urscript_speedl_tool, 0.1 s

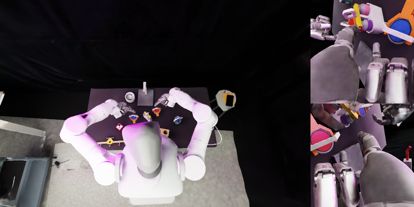R 28 1132 431, -71 47 -52, -21 -85 -48, 43, tips -45 -71 196, -42 -127 200, -24 -81 96, -2 -80 90, 17 -88 80. L -166 1134 365, 81 46 -35, -30 86 42, 42, tips -46 71 188, -45 128 194, -24 86 93, -4 87 86, 15 92 76. Camera 1267, 1 93 36, 100 -2 0

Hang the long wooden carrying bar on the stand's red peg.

speedl(in_tool([0.000, 0.000, 0.000, 0.00, 0.00, 0.00]), a=5) # right
rq_move(132) # right
set_thumb([0.000, 0.000, 0.000]) # right
set_index([0.000, 0.000, 0.000]) # right
set_middle([0.000, 0.000, 0.000]) # right
set_ring([0.000, 0.000, 0.000]) # right
set_little([0.000, 0.000, 0.000]) # right
speedl(in_tool([0.108, 0.063, -0.093, -0.17, -0.17, 0.35]), a=5) # left
rq_move(174) # left
set_thumb([0.015, 0.033, -0.007]) # left
set_index([0.014, -0.040, -0.008]) # left
set_middle([0.000, 0.000, 0.000]) # left
set_ring([0.000, 0.000, 0.000]) # left
set_little([0.000, 0.000, 0.000]) # left
